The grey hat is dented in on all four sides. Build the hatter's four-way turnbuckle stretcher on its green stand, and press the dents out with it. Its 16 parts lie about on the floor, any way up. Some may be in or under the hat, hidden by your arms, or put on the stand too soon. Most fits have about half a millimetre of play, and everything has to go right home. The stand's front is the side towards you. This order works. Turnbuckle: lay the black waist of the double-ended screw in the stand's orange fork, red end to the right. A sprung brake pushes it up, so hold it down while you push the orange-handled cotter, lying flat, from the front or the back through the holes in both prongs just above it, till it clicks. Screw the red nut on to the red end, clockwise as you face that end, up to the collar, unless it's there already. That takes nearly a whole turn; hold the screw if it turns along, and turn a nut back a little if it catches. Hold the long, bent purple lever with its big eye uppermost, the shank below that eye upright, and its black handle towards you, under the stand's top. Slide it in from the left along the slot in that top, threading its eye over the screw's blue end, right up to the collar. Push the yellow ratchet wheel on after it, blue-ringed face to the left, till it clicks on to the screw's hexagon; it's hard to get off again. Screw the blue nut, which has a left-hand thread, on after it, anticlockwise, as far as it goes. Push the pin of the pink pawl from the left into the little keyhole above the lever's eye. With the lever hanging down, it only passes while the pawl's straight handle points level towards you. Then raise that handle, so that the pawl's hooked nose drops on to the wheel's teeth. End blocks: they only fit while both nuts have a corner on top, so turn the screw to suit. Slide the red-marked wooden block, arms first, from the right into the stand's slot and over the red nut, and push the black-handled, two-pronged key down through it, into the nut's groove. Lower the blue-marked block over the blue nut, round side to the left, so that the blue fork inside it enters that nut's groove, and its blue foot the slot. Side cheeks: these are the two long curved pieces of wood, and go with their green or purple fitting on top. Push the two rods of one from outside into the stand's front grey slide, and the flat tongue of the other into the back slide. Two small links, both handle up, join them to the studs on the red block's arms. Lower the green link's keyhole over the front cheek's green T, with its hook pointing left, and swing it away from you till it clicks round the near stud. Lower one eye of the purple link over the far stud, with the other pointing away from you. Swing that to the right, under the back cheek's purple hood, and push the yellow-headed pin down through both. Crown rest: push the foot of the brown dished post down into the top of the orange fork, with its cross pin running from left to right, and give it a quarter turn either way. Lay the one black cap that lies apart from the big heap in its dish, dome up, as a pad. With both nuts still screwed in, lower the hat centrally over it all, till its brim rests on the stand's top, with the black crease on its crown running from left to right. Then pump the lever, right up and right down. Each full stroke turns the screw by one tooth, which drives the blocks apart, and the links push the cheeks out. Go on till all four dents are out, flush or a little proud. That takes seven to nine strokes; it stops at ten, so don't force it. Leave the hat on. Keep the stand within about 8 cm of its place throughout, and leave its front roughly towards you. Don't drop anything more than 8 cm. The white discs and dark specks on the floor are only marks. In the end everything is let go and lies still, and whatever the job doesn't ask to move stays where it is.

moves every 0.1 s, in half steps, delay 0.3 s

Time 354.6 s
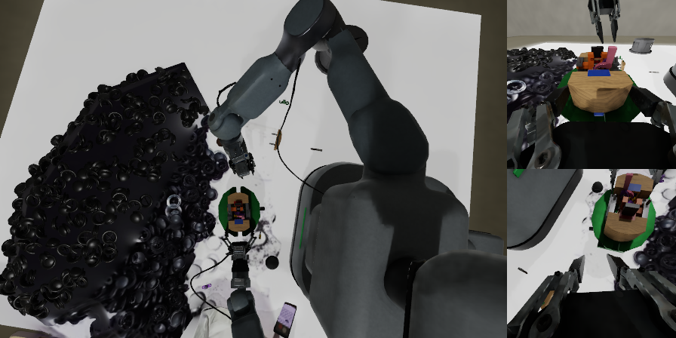C583 R495749277520587454406505467043e539634356 L484758232495526596600501505092e510664110

R543516549507516500500
R544518550508516502500
R547518551508518502500
R547518551507518500500
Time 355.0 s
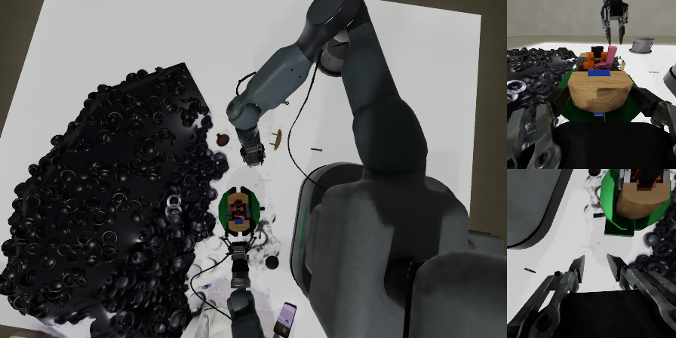C583 R503753288513590458402505481043e552630360 L484758232495526596600501505092e510664110

R547520551507516500500
R543526549507516500500
R543530549507516500500
R541536550507516500500
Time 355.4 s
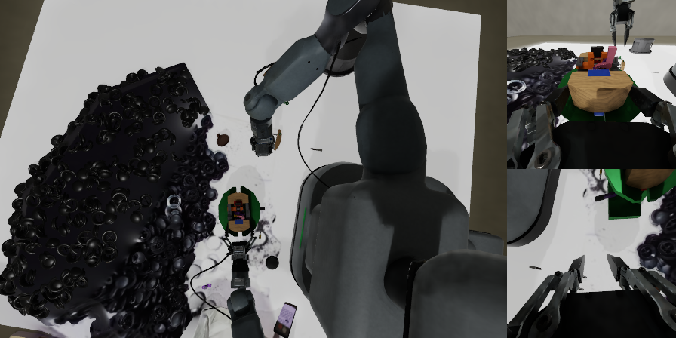C583 R511757299506592462400504494043e562625362 L484758232495526596600501505092e510664110

R542538551509516499500
R540540548509516499500
R538538545507516500500
R528524530504510500500
